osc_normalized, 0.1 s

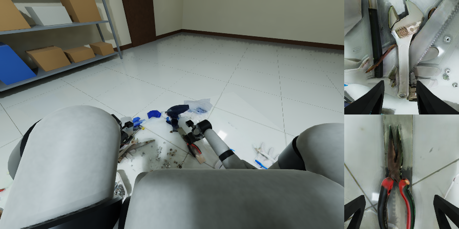R 481 -81 85, 28 13 -95, 46 -89 1, 82. L 451 394 102, 6 -2 -100, -54 -84 -2, 38. Base. Camera 64 60 759, 70 0 -71, 1 -100 0

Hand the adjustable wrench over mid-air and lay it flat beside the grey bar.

[-0.006, 0.003, 0.000, 0.000, 0.005, 0.001, -0.84, -0.004, 0.006, -0.004, 0.002, 0.004, 0.001, 0.18, 0.000, 0.000, 0.000]
